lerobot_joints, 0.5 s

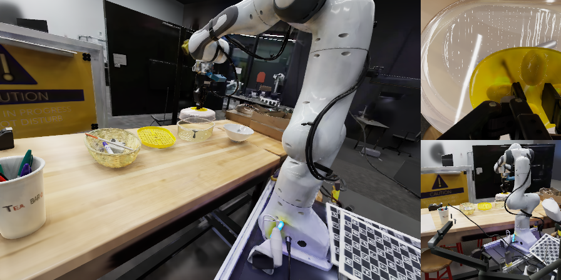R joints -15 7 -11 -110 2 117 -37, 530 -252 156, 0 0 -100, -16 99 0, 23. Camera 47 514 334, 42 -83 -36, -85 -50 16
{"j1.pos": -15.0, "j2.pos": 6.8, "j3.pos": -10.9, "j4.pos": -110.1, "j5.pos": 1.8, "j6.pos": 117.0, "j7.pos": -36.7, "grip.pos": 26}

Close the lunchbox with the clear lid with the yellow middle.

{"j1.pos": -14.8, "j2.pos": 7.1, "j3.pos": -11.0, "j4.pos": -111.0, "j5.pos": 1.8, "j6.pos": 118.2, "j7.pos": -36.6, "grip.pos": 0}
